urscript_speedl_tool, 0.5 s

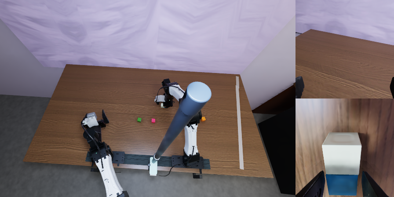R 168 986 494, 0 100 -2, 5 2 100, 39. L -300 803 340, -23 11 97, 97 -7 24, 96. Camera 1009, 2 87 49, 100 -2 0

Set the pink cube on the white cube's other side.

speedl(in_tool([0.013, 0.023, -0.074, -0.12, 0.04, 0.00]), a=5) # right
rq_move(99) # right
speedl(in_tool([0.000, 0.000, 0.000, 0.00, 0.00, 0.00]), a=5) # left
rq_move(0) # left
